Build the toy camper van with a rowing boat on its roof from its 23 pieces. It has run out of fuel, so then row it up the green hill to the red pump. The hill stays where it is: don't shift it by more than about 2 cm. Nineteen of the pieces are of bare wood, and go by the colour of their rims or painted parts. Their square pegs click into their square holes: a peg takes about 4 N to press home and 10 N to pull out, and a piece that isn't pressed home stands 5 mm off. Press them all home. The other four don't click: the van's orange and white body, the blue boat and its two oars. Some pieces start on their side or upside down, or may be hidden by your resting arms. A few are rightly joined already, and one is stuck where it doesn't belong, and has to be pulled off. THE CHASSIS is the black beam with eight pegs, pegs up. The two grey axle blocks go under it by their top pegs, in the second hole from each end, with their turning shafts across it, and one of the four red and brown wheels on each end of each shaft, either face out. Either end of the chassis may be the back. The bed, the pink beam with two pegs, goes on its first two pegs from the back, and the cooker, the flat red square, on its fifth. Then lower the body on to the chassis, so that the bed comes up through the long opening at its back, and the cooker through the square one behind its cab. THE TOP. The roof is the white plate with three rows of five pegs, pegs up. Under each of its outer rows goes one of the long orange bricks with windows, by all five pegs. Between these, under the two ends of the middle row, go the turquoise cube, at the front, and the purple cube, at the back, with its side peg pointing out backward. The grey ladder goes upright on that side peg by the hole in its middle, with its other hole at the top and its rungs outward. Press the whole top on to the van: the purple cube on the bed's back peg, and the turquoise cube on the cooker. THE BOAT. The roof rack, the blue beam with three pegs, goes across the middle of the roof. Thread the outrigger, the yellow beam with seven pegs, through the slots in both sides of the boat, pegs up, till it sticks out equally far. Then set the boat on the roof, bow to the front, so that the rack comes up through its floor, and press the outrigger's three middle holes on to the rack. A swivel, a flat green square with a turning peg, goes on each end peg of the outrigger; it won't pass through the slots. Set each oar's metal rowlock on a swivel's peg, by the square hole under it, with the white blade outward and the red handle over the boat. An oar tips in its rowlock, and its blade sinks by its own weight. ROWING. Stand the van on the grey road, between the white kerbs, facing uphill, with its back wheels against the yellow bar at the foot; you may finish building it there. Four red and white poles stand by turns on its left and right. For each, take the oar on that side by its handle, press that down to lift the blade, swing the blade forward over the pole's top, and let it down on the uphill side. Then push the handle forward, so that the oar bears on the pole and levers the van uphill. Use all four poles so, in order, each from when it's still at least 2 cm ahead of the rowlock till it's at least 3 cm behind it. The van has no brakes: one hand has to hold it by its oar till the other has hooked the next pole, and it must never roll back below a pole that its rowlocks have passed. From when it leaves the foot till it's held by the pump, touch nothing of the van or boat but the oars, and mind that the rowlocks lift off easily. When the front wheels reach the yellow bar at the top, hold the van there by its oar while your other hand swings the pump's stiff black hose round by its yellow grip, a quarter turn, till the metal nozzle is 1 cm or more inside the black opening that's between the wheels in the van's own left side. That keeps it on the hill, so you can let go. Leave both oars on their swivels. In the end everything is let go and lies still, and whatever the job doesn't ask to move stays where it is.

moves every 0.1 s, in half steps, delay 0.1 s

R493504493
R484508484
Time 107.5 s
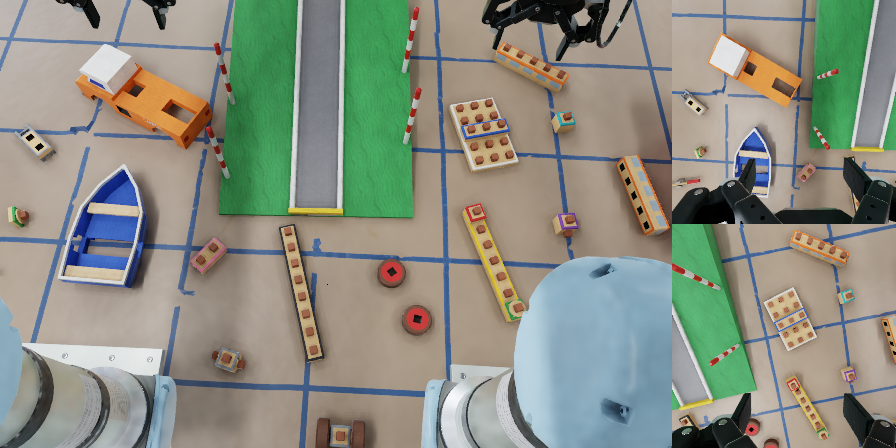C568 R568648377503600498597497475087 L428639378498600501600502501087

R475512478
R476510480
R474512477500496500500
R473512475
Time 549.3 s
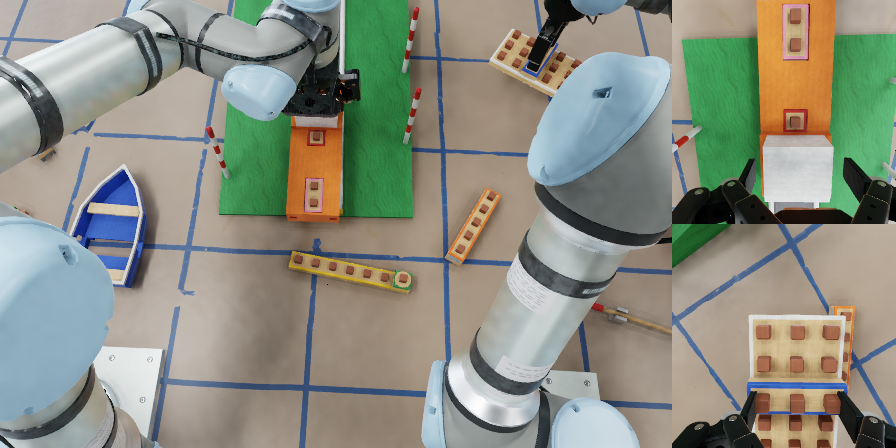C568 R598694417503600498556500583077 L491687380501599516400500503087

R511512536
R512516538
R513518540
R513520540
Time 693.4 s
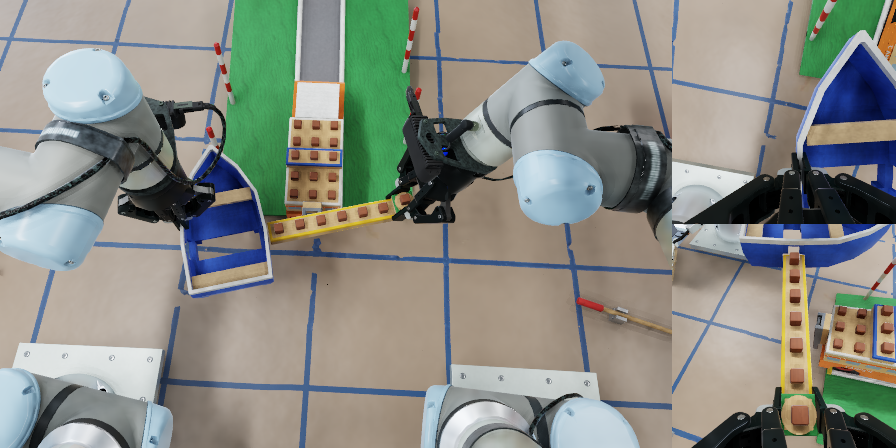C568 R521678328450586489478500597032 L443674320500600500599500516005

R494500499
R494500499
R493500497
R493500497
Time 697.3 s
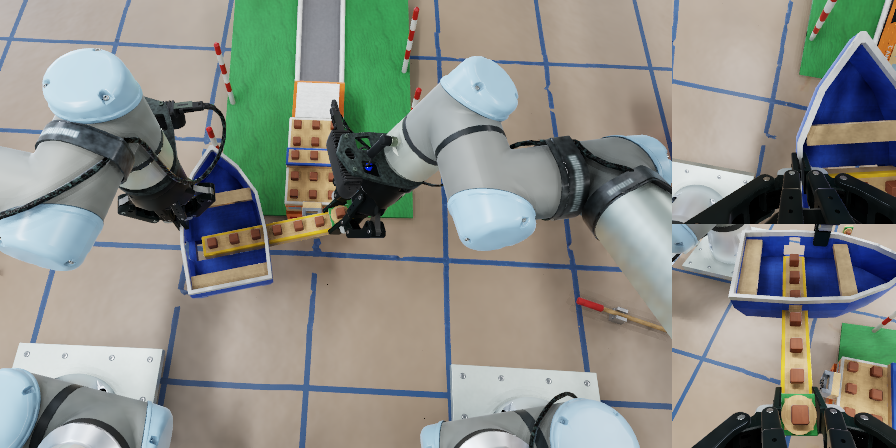C568 R497678322450586488478500597032 L443674320500600500599500516005

R490498500
R490498500
R491498501
R491498501
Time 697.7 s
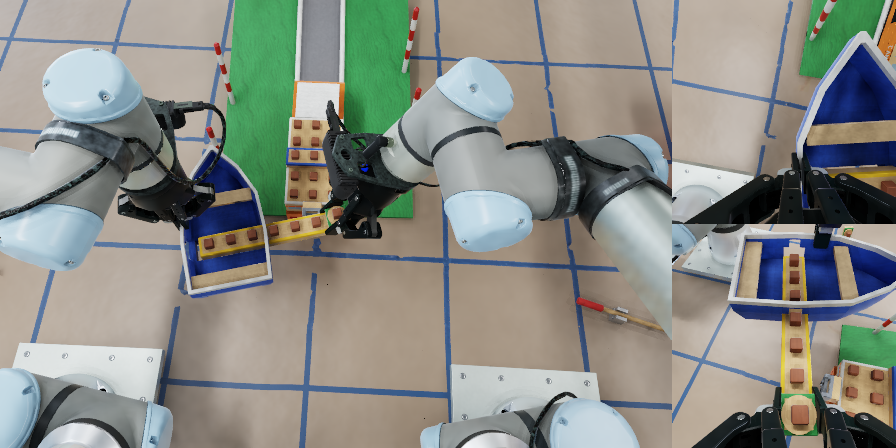C568 R496678322450586488478500597032 L443674320500600500599500516005

R491498501
R491498501
R491496501
R491496501
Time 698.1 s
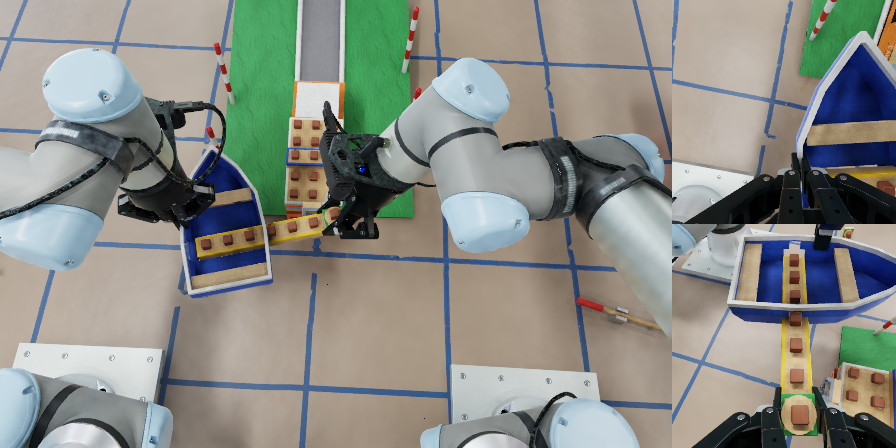C568 R495678321450586488478500597032 L443674320500600500599500516005

R491498501
R491498501
R493498500
R494498502
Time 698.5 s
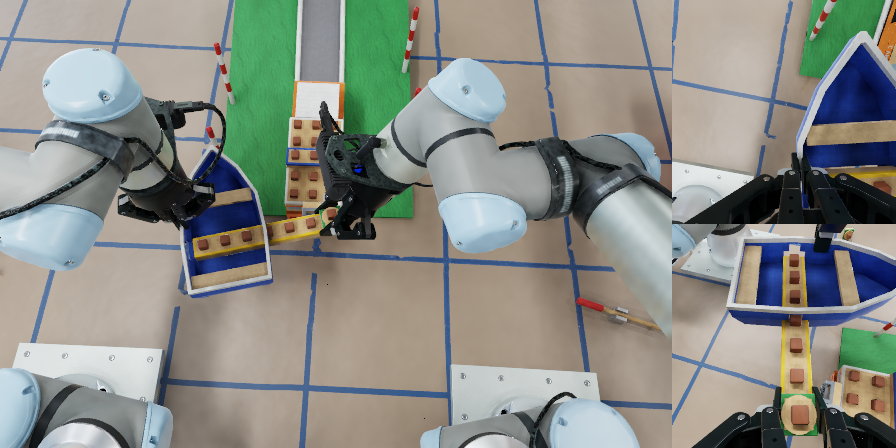C568 R494677321450586488478500597032 L443674320500600500599500516005

R497498502
hold
hold
hold
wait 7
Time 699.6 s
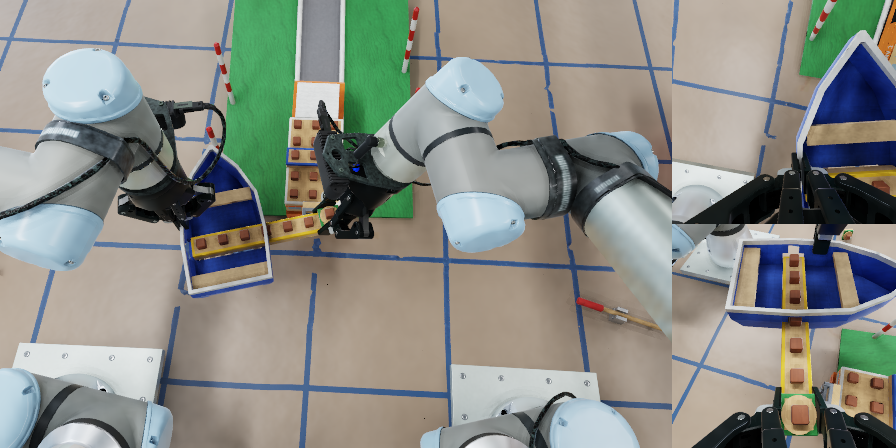C568 R493677322450586489478500597032 L443674320500600500599500516005

R499500498
R499498498
R496498498
R493498497
R493498497
R493500497
R493500497
R493500497
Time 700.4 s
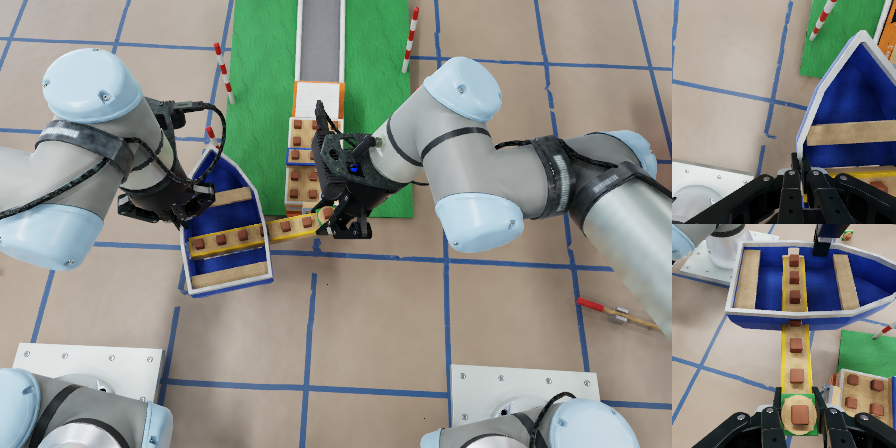C568 R492677321450586489478500597032 L443674320500600500599500516005

R493500497
R493500497
R493500497
R493500497
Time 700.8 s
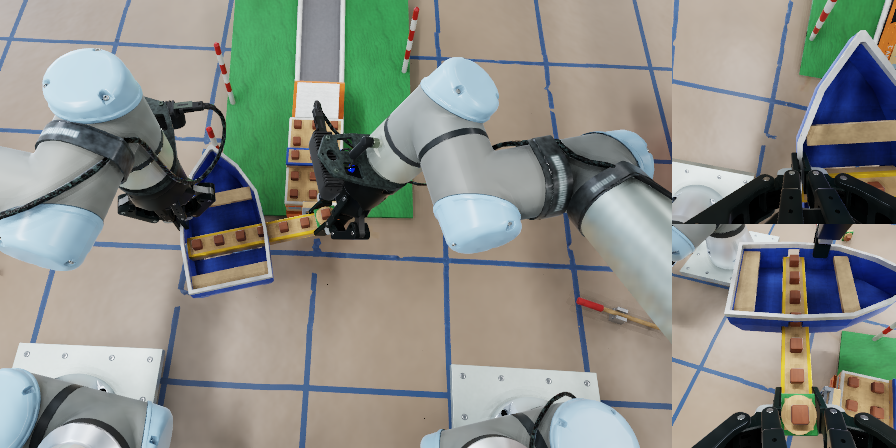C568 R492677321450586489478500597032 L443674320500600500599500516005

R493502497
R494502499
hold
hold
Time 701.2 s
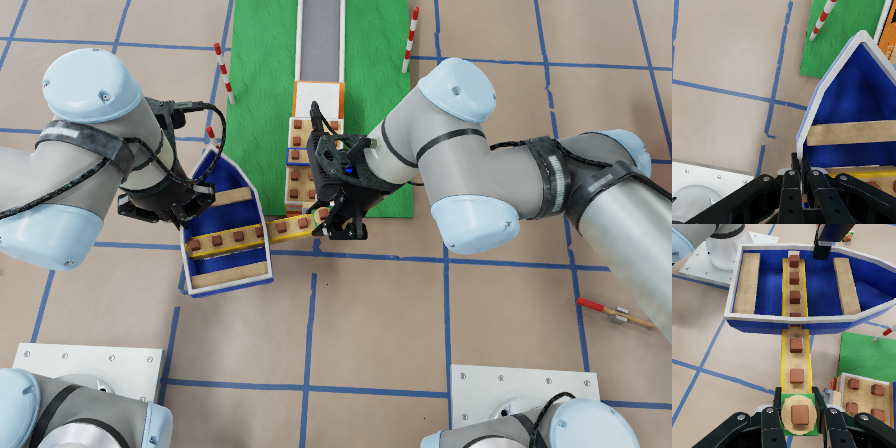C568 R491677321450586489478500597032 L443674320500600500599500516005

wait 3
R491500497
R482500495
R475498493
R477498494
R475498493
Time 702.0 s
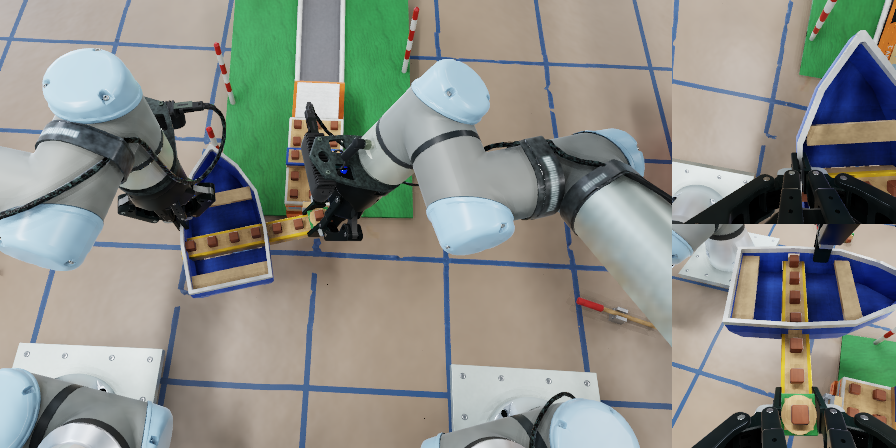C568 R489677321450586489478500597032 L443674320500600500599500516005

R477500494
R477500494
R477500494
R478500493
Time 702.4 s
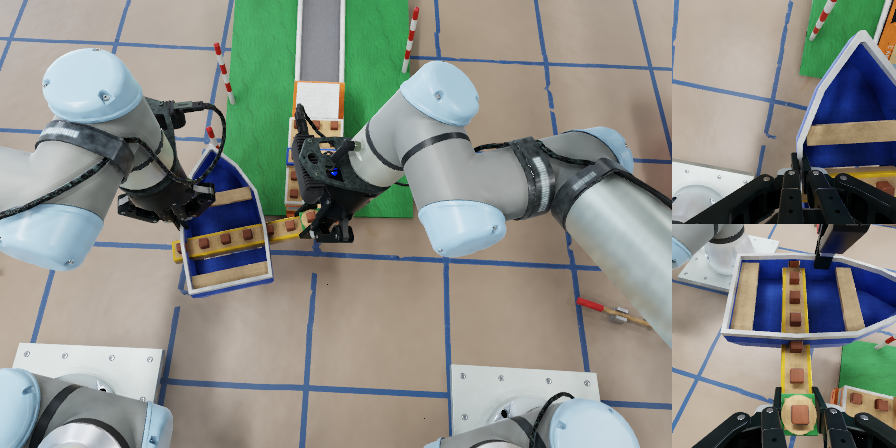C568 R486677320450586489478500597032 L443674320500600500599500516005

R479500495
R482500495
R483500497
R486500497
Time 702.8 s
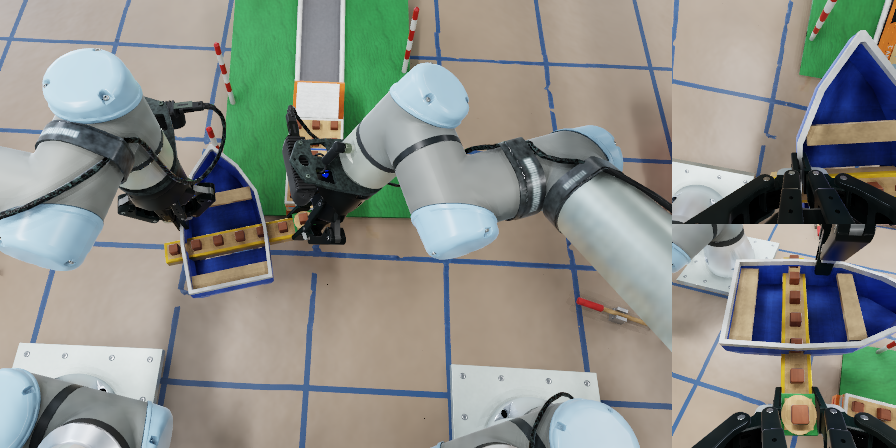C568 R484677319450586489478500597032 L443674320500600500599500516005

R486500497
R488500496
R489500498
R491500497
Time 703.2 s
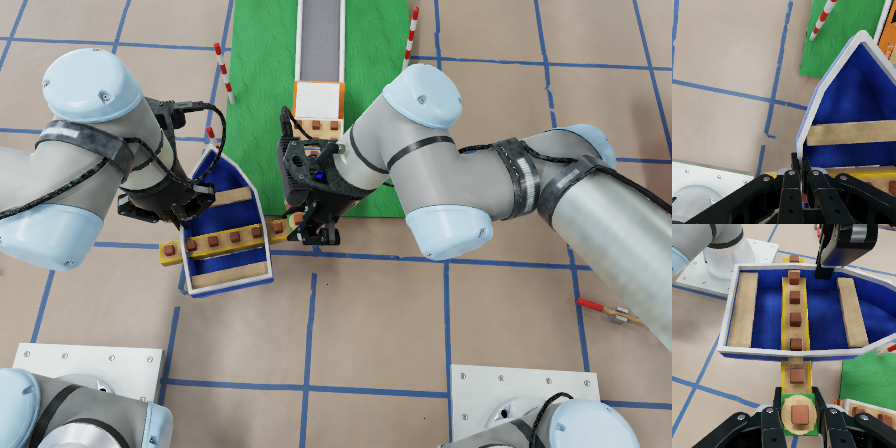C568 R482677319450586489478500597032 L443674320500600500599500516005

R493500497
R493500497
R494500499
R493500497
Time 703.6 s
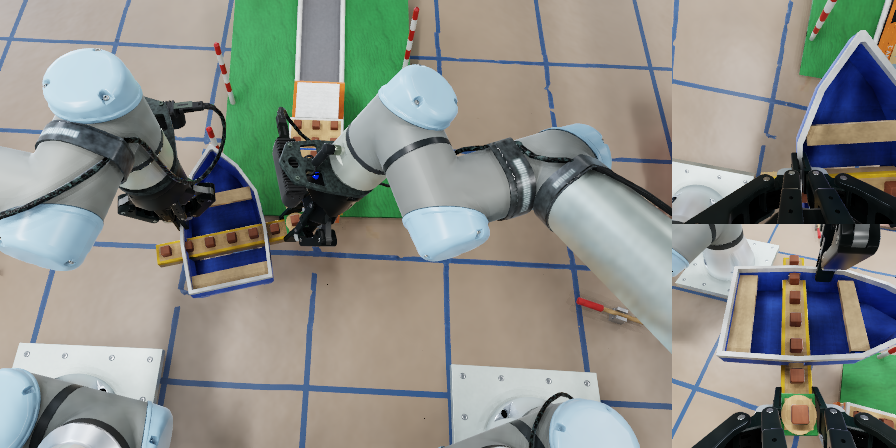C568 R481677319450586489478500597032 L443674320500600500599500516005

R493500497
R493500497
R494500499
R494500499
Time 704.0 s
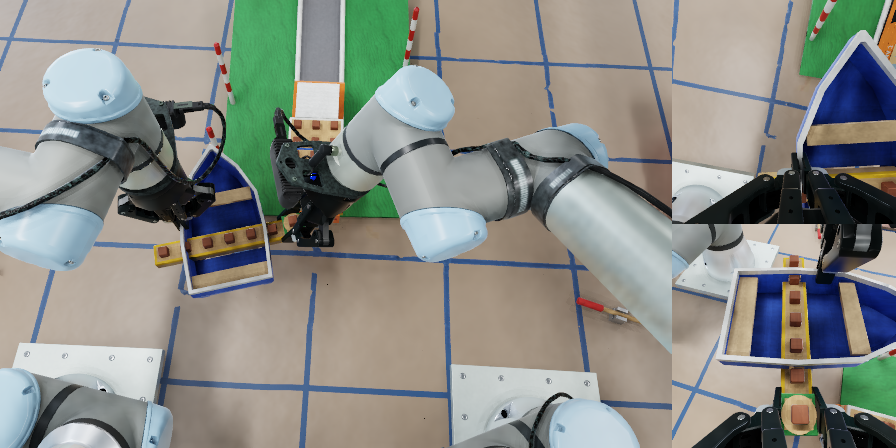C568 R480677318450586489478500597032 L443674320500600500599500516005

R493500500
R492500498
R492500498
R494500499
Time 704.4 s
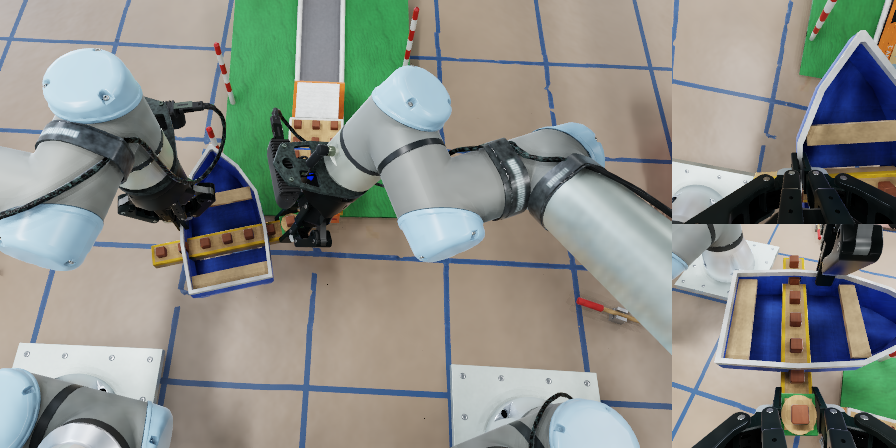C568 R479677318450586489478500597032 L443674320500600500599500516005

hold
hold
hold
hold
R502500499500500500516
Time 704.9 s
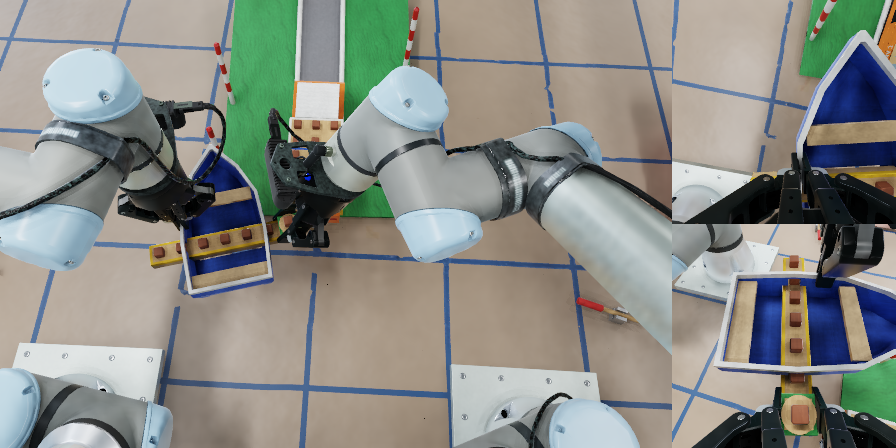C568 R478677318450586489478500597032 L443674320500600500599500516005

R502500499500500500516
R502500499500500500516
R502500499500500500516
R502500499500500500511
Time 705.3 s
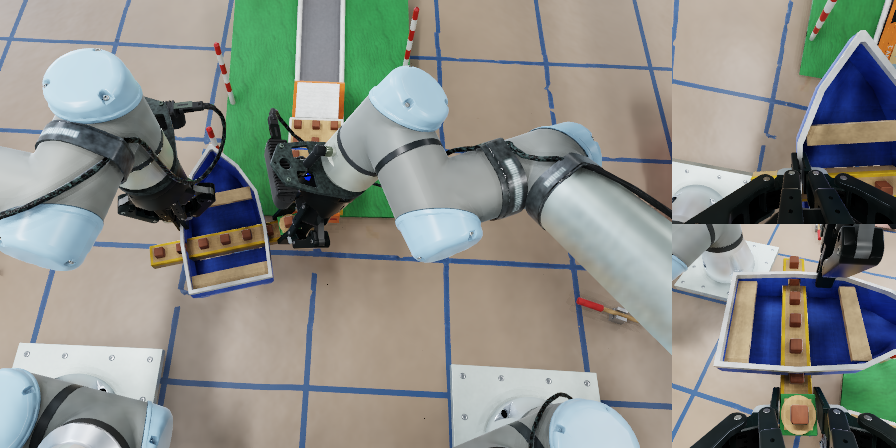C568 R478677318450586489478500597042 L443674320500600500599500516005

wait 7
R504490502
R511480505
R512476504
R515468507
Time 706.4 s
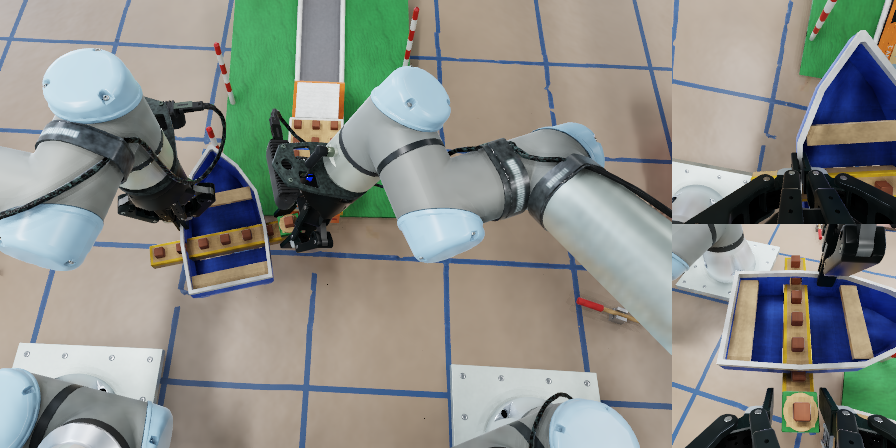C568 R479676318450586488478500597048 L443674320500600500599500516005

R517464507
R520460508
R519462506
R519460506
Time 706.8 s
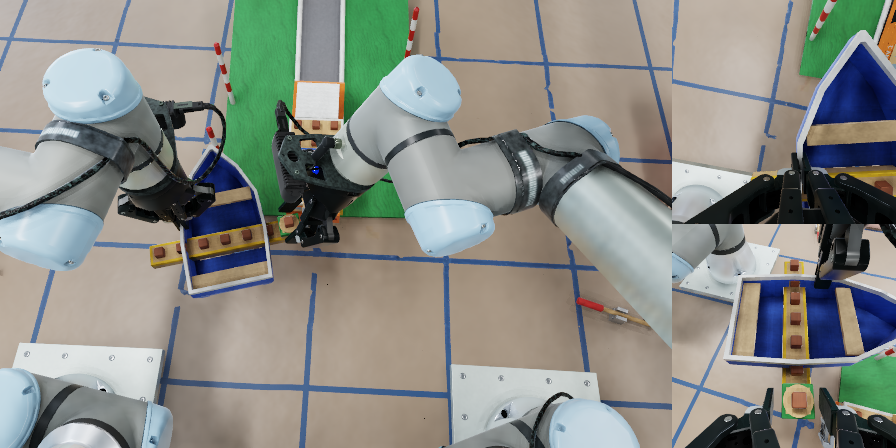C568 R481673318450586488478500597048 L443674320500600500599500516005

R519460506
R513468505
R509478506
R505486504
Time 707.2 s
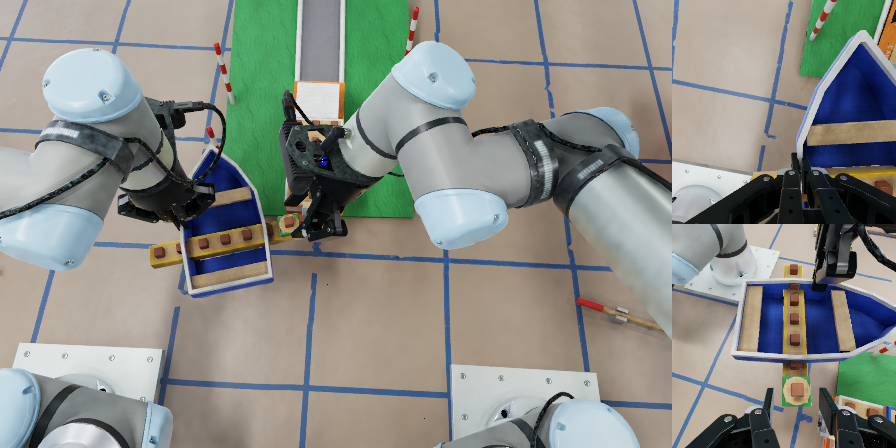C568 R484669319450586488478500597048 L443674320500600500599500516005

R502492503
R499494503
R499494503
R499496503
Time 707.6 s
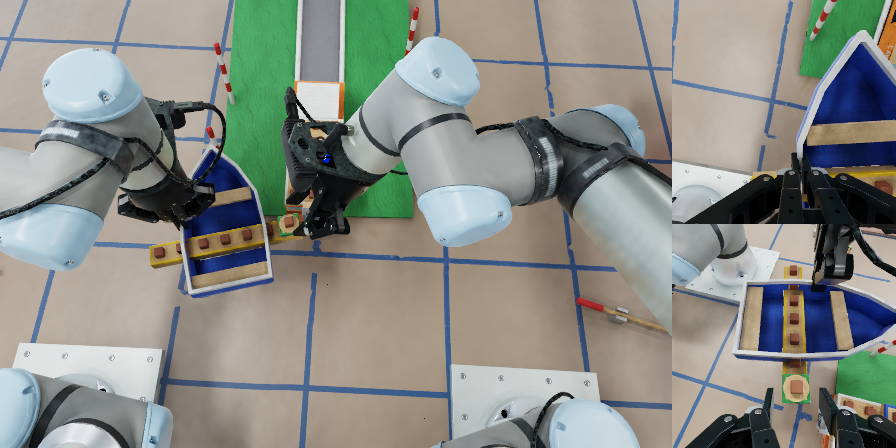C568 R484668319450586488478500597048 L443674320500600500599500516005

R499496503
R498496501
R498496501
R498496501
R498496501
R498496501
R498496501
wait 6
R508492504 L504490502
R516484506501502497500 L506480505
R524476510 L510470508
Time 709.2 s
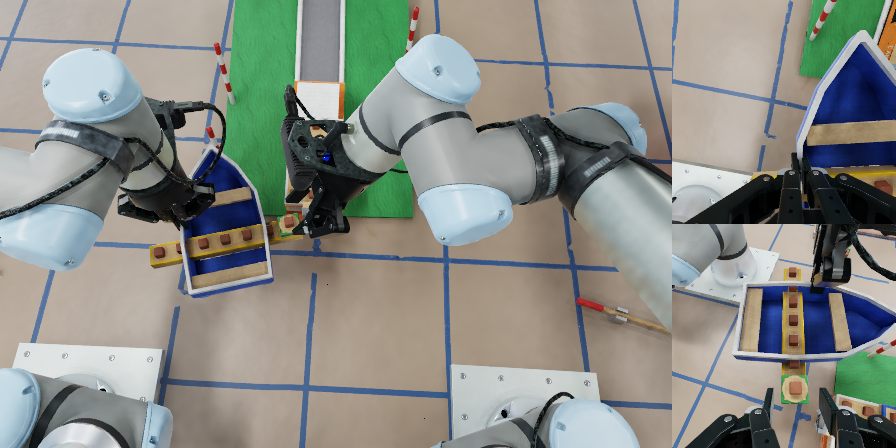C568 R484667319450586489478500597048 L443674320500600500599500516005

R521476510 L509472506
R528478512501502494500 L514474510503502501494
R532480514502504492500 L518476512
R537480518502504492500 L523476516503504501494
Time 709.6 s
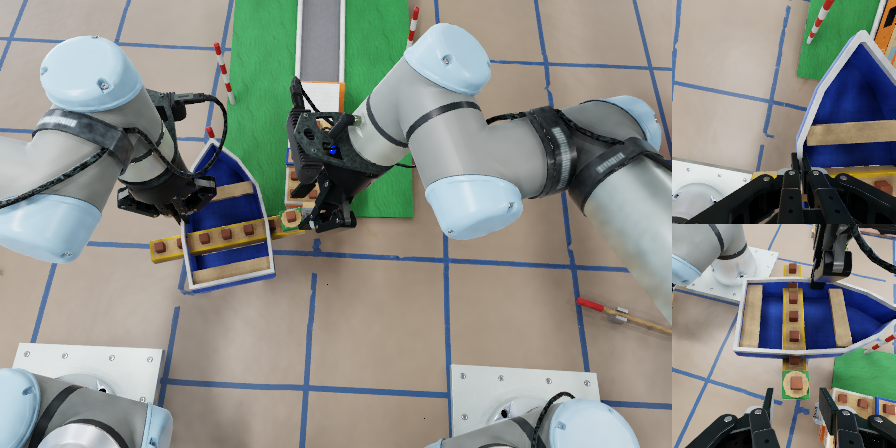C568 R487664320451587489478500598048 L444671321500600501599500516005

R541480520502504489500 L525476519
R542480522502504489500 L528476519503506501494
R544480521502506489500 L529476521
R538484520502504492500 L525478519
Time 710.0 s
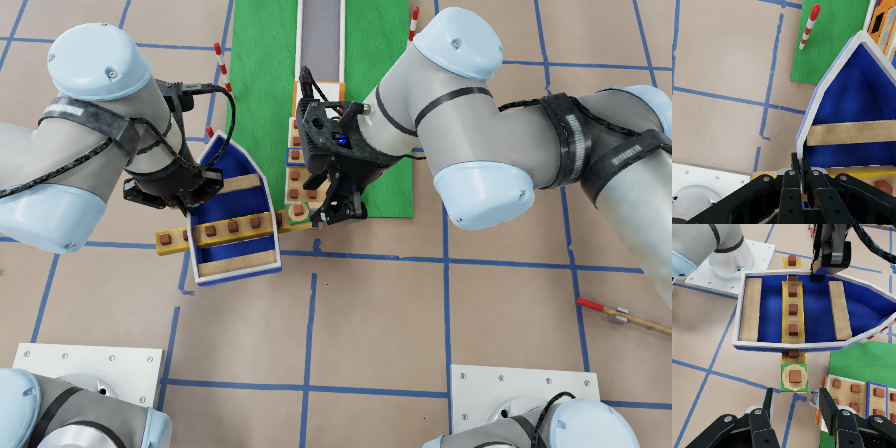C568 R491662322454588490480500598048 L447668323500600502599500514005

R540486519502506492500 L528480519503504501494
R541488520502506492500 L529482521503504501494
R542490522502506489500 L533484523504506502494
R545490522502506489500 L534484525504506502494
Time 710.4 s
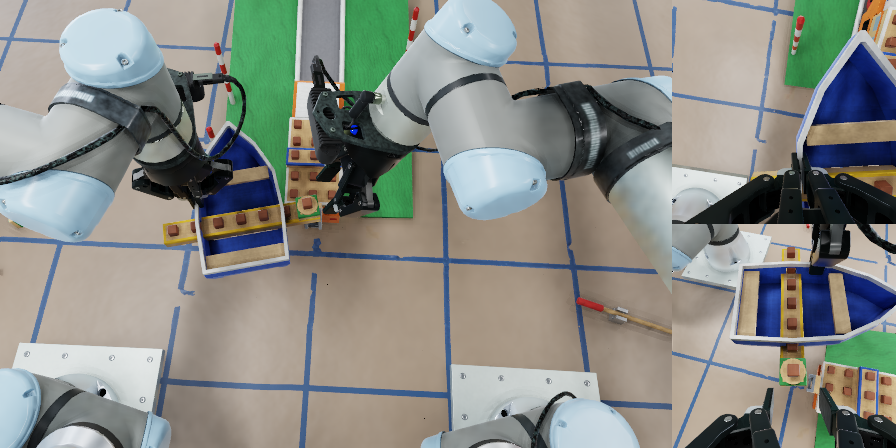C568 R496660325457590492482500598048 L450666325500600503599500512005

R546490524502506489500 L535484526504506502494
R546490524502506489500 L535484526503506501494
R546490524502506489500 L535484526
R546490524502504489500 L535484526503504501494
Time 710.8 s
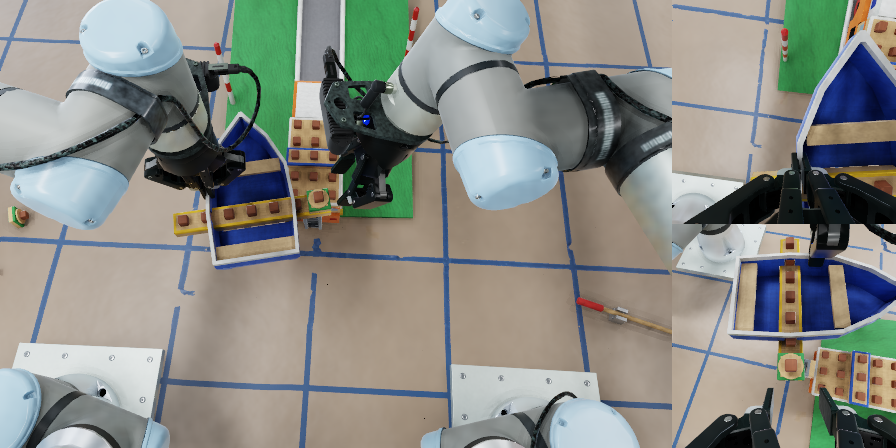C568 R501659327461592494485500599048 L454664328499600504600500510005

R537494518502504492500 L529488521
R537494518502504492500 L529490521503504501494
R538496520500504490500 L530492523
R541496520502506489500 L532492524503506501494
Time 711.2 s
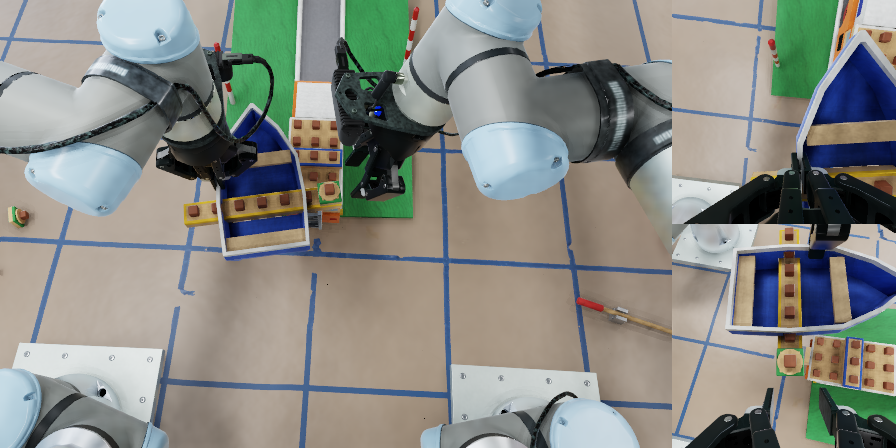C568 R505658330465594495486500599048 L458662331499600505600501508005

R545496522502506489500 L535492526504506502494
R546498524501506487500 L535492526504506502494
R546498524501506487500 L537490528504506502494
R547498526501506487500 L537490528503506501494
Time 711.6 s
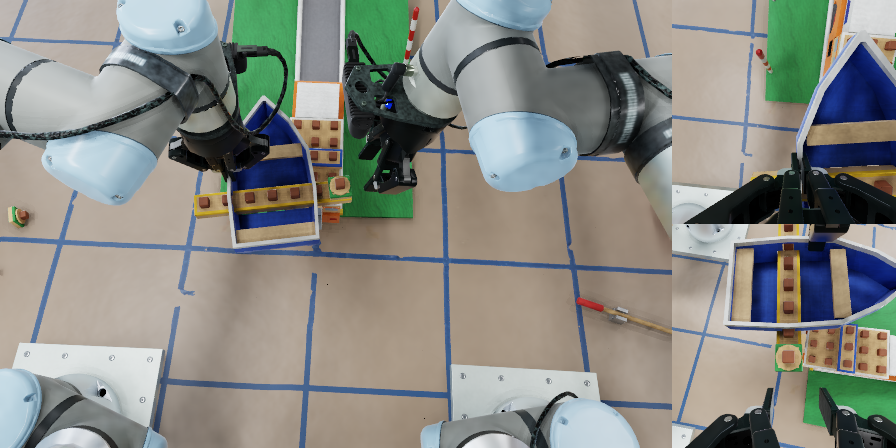C568 R510657332469595496488500599048 L462662334499600506600501506005

R547498526501506487500 L537490528503506501494
R538500520500504490500 L530492523
R538500520500504490500 L530494523
R538502520500504490500 L530496523503504501494
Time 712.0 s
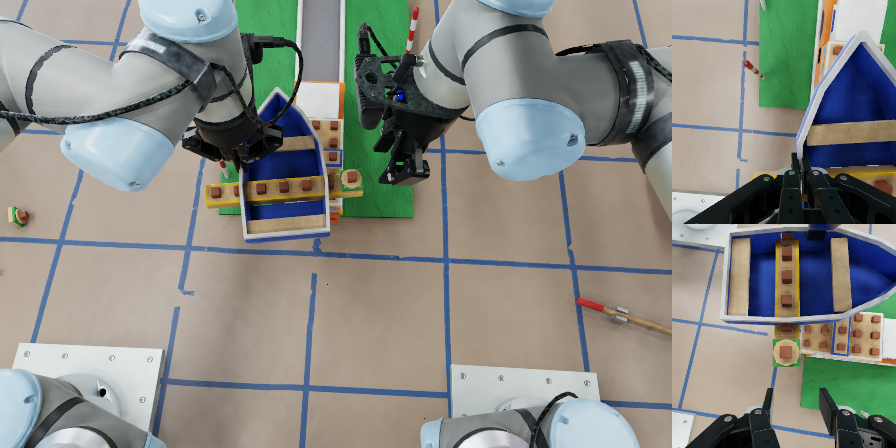C568 R515657335474596497491500600048 L466660337499600507600501504005

R542502522500506490500 L534496525503504501494
R543502524500506490500 L535496526504506502494
R546504524499506488500 L537496528506506501494
R546504524499506488500 L537496528506506501494
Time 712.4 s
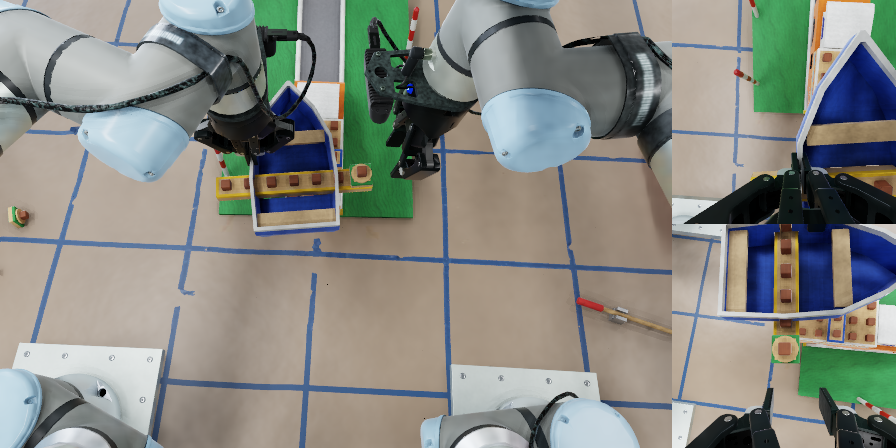C568 R520657337478597498493500600048 L470660340498600509600502502005

R546504524501506487500 L538496527504506499494
R547504526501506487500 L538496527503506501494
R538502520500506490500 L530498523
R538504520500506490500 L530498523
